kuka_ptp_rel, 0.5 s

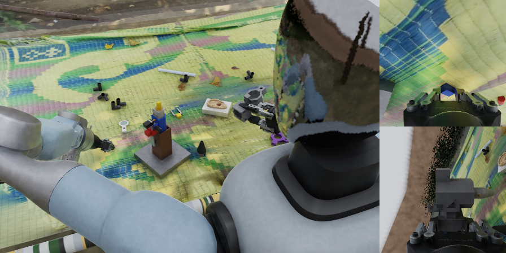R joints -63 15 5 130 136 14 0, 480 -140 226, 83 53 -15, 2 -29 -96, 43. L joints -40 -49 110 -67 82 -9 -19, 683 249 13, 51 -40 -77, 63 78 1, 26. Camera -243 272 883, 71 -24 -66, -32 -95 0

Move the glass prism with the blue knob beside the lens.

R: GRIP(0.0)
L: PTP_REL {A1 0.23, A2 -0.28, A3 -0.20, A4 0.56, A5 -0.18, A6 0.43, A7 -0.11}
L: GRIP(0.2)
